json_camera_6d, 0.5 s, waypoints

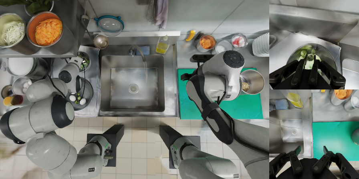R 339 -60 775, 4 12 99, 100 1 -4, 88. L -434 -235 1017, -12 -48 87, 97 -26 0, 28. Camera 1018, -5 -12 -99
{"right": {"position": [0.339, -0.060, 0.775], "rotation": [0.012, -0.993, 0.120, 0.999, 0.007, -0.041], "gripper": 0.088}, "left": {"position": [-0.434, -0.235, 1.017], "rotation": [-0.224, -0.839, -0.496, 0.967, -0.256, -0.004], "gripper": 0.028}}

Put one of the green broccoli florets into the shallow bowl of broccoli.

{"right": {"position": [0.339, -0.059, 0.775], "rotation": [0.012, -0.993, 0.121, 0.999, 0.007, -0.042], "gripper": 0.088}, "left": {"position": [-0.430, -0.245, 1.012], "rotation": [-0.229, -0.831, -0.506, 0.967, -0.255, -0.019], "gripper": 0.008}}
